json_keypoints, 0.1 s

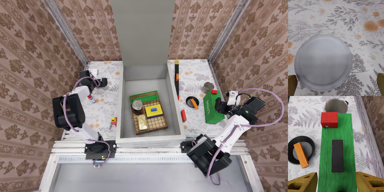R 214 -441 177, 70 -8 -71, -12 -99 -1, 44. L 463 374 100, 77 -2 -64, -1 -100 2, 92. Camera -108 3 845, 50 3 -87, 0 -100 -3
{"right": {"points": [130.0, -431.1, 261.4, 218.1, -408.9, 176.7, 210.4, -472.4, 176.3]}, "left": {"points": [371.4, 376.6, 177.2, 462.9, 318.1, 101.5, 464.0, 429.8, 99.1]}}

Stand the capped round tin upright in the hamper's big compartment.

{"right": {"points": [129.9, -431.3, 261.6, 217.9, -409.2, 176.9, 210.3, -472.3, 176.4]}, "left": {"points": [380.0, 384.1, 171.6, 474.5, 331.2, 95.0, 469.9, 444.1, 94.6]}}
